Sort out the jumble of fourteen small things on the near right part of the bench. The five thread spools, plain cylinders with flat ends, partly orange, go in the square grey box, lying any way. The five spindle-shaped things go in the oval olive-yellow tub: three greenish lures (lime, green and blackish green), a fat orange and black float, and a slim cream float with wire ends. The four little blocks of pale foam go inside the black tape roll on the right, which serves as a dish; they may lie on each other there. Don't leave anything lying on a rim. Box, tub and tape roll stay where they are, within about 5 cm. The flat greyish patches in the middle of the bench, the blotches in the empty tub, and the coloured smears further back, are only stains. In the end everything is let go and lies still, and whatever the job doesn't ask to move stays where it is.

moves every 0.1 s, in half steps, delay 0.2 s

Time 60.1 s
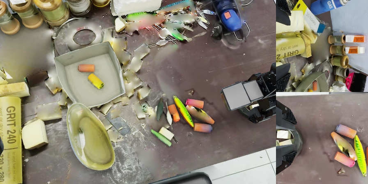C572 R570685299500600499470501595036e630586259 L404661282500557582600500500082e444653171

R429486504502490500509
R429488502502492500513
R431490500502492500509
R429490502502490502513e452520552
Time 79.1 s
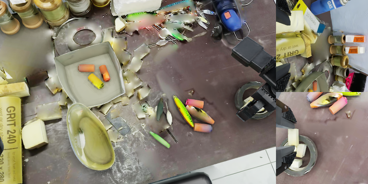C572 R577684299499600500580501560037e629586261 L404661282500557582600500500082e444653171

R527508506500514500490
R523512505500510500490
R527512506500510498490
R522510503498508500490
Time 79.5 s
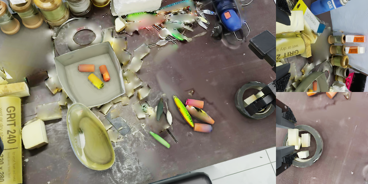C572 R582685300499600500586500552037e631586258 L404661282500557582600500500082e444653171

R514508502
R510510501
R506512499
R502514498
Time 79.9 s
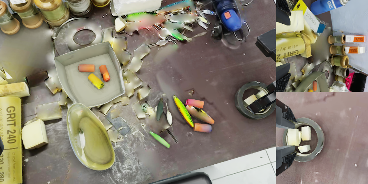C572 R585686301499600500587501549037e631585257 L404661282500557582600500500082e444653171

R500514498
R500514498
R500510498
R500506500
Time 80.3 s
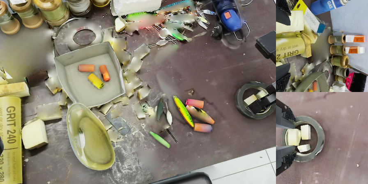C572 R585689301499600500587501549037e631586258 L404661282500557582600500500082e444653171

hold
hold
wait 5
R500500500500500500514
R500500500500500500508
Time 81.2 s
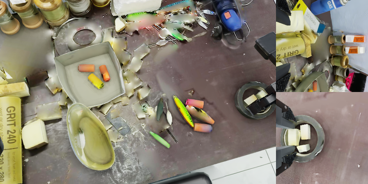C572 R585689301500600500587501549038e631586258 L404661282500557582600500500082e444653171

R500500500500500500506
hold
hold
hold
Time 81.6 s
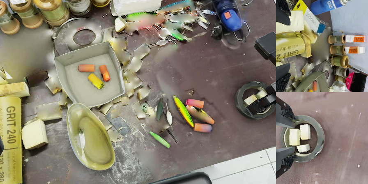C572 R585689301500600500587501549044e631586258 L404661282500557582600500500082e444653171

R490478497
R481458493
R461462490502496500500
R445478486504492499500
R433488478502488500500
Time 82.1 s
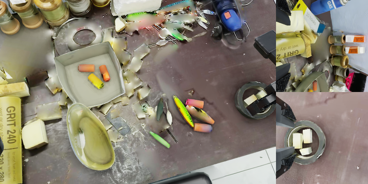C572 R582684299500600499587501549044e630586259 L404661282500557582600500500082e444653171

R431494474500486500500
R433496476500486500495
R433496474500486502495
R435494474500486500494
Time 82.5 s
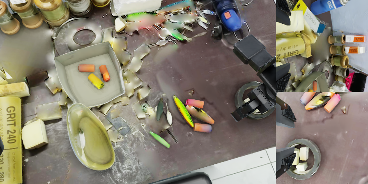C572 R566682295500600500582500557043e627588264 L404661282500557582600500500082e444653171

R435494474500486500500
R433496474500486500495
R435494474500486500500
R433494474500486500495e464532535
